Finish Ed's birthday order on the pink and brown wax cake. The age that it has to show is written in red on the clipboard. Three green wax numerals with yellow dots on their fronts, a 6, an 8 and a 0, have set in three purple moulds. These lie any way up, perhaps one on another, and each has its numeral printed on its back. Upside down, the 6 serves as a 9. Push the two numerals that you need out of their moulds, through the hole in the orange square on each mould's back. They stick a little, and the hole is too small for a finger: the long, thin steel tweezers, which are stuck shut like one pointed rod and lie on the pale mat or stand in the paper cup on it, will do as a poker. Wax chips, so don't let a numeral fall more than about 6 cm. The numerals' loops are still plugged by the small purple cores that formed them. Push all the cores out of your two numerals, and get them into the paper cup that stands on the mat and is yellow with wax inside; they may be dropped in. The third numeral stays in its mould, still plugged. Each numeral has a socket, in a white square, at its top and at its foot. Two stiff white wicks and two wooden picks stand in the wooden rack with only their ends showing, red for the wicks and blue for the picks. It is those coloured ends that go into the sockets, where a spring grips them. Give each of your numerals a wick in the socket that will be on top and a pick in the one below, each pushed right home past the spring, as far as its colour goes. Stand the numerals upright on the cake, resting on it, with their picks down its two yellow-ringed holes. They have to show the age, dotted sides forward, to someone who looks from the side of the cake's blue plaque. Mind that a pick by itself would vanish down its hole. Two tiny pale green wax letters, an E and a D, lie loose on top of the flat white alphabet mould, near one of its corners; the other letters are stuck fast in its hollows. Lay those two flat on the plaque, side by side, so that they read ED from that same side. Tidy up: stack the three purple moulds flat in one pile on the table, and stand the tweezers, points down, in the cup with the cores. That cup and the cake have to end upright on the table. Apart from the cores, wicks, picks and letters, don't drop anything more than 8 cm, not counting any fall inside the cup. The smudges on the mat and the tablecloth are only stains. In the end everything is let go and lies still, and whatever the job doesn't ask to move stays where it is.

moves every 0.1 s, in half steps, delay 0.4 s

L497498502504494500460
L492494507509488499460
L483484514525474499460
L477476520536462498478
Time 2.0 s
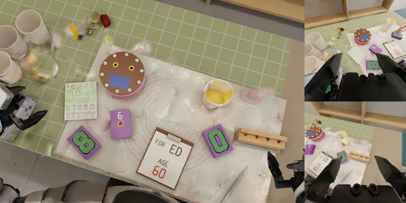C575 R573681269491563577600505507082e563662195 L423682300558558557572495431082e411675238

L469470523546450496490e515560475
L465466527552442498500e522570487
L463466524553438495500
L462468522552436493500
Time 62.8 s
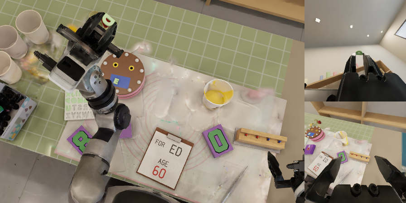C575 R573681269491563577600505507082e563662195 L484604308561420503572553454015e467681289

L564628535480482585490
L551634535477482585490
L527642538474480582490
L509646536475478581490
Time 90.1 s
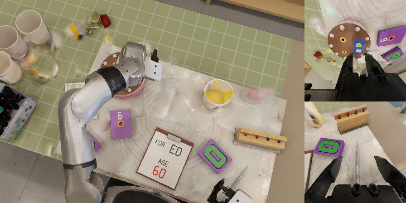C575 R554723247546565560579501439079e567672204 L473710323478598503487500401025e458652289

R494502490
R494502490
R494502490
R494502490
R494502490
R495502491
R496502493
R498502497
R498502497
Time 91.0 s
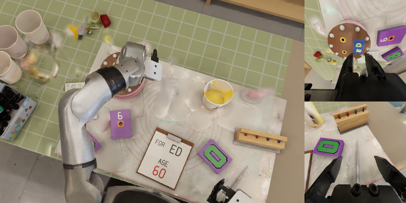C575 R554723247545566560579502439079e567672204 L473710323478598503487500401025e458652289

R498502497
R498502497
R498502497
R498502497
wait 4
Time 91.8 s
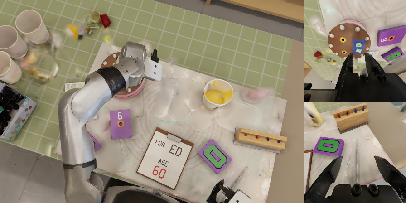C575 R553723246545566560579502438079e567672204 L473710323478598503487500401025e458652289

R501506502500500500460
R499512503501500502460
R500514504501500502467
R500514504501502502486
R501514506500502500495
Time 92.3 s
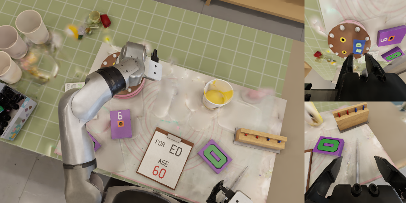C575 R553723246545567560579502438067e567673204 L473710323478598503487500401025e458652289

R500514507
R502514508
R502514508e494510490
R502514508500500500500e493508488
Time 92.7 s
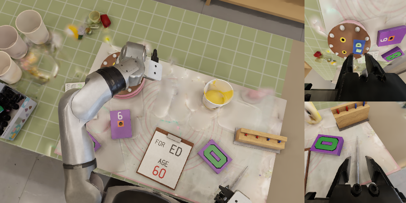C575 R553726246544567559578503438035e566675203 L473710323478598503487500401025e458652289

R505512509
R507512512
R505516509
R504512507
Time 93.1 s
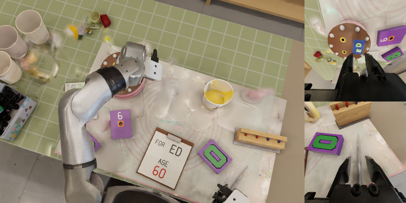C575 R552729246545568558578502437035e566678203 L473710323478598503487500401025e458652289

R503506505
R503504505
R503506505
R500500500
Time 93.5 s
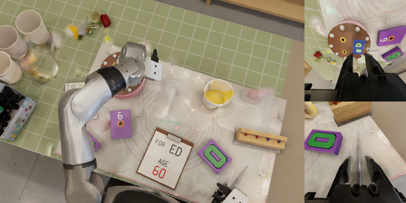C575 R553731247544568558578502438035e565679202 L473710323478598503487500401025e458652289

R500500500
hold
hold
hold
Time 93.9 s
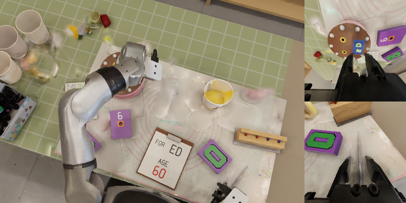C575 R553731248544567559578503438034e565680202 L473710323478598503487500401025e458652289

R499500503
hold
hold
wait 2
R500502500500500500466 L500500500500500500540
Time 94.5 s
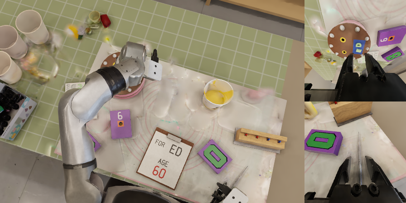C575 R553731248545567559578503438034e565680202 L473710323478598503487500401025e458652289

R500502500500500500466 L502500499500500500540
R503502498500502500479 L500500500500500500540
R505502497499502498492 L500500500500500500523
R505500497499502498493 L500500500500502500511
R503500498499500498493
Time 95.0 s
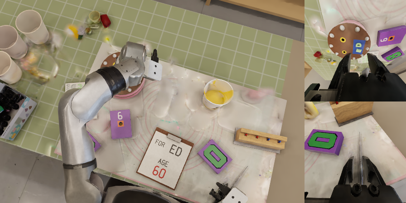C575 R552731248544567560579504438008e565680202 L473710323478598503487500401056e458652289

R503502498
R503500498
R505502497
R505476497 L511502491498502497500
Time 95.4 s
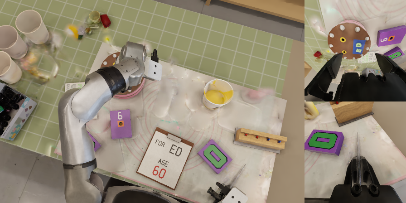C575 R552731248544567560579504438008e565680202 L473710323478598502487500401079e458652289

R505450497 L520504484497506495500
R500454500 L546510464493512483500
R496476505 L569514448489518477500
R498494504 L592518428483526466500
R501496502 L607522417481530463500
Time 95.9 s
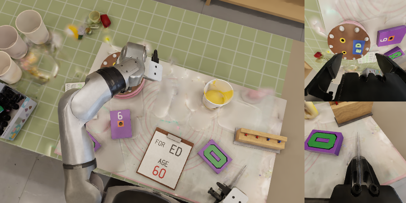C575 R553728247545568558579501438008e565678202 L474710322479598502485499401079e458652289

R501496502 L614524409477532460500
R502496503 L616522409477532460500
R502496503 L617520407479534459500e519546512
R501496502e495498487 L618518408478534457500e523554512
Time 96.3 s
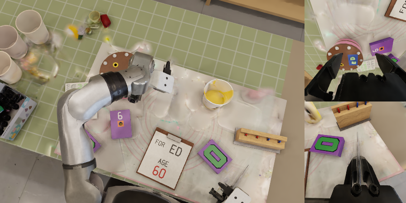C575 R553726248544568559579502438008e566675203 L488713312496600497472496404079e458653289

R501496502e495498487 L619512410479534456500
R500494504 L620508416484534456500
R502494511 L612508419482530457500
R500496504 L606510420481528460500
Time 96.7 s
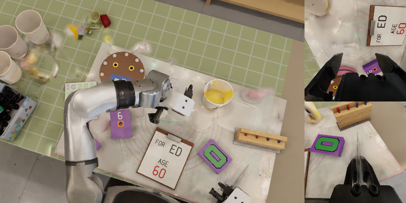C575 R553726247545568558578501438008e566675202 L509719294518596479450490414079e462660290

R502498503 L587506435483522466500
R502496503 L573502446487520470500e533548490
R502496503 L547498470493512481500e519536493
R501496502 L532496479496508486500
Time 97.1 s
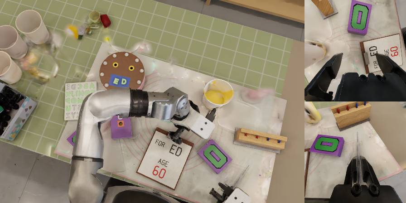C575 R553726247545568558579502438008e565675201 L525721282532589466435495424079e468667291

R501496502 L516494491498504492500
R502496503 L508496491497502495500
R502496503 L505494493
R502496503 L505494493
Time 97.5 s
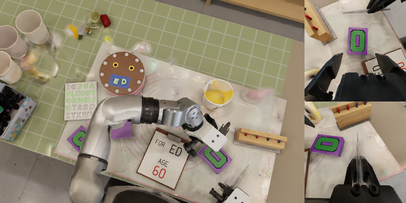C575 R553726247544568558579502438008e565675201 L534723275539582459429499429079e473674289

L505496493
R501496502 L503496494
L502496492
R502496503 L502496492
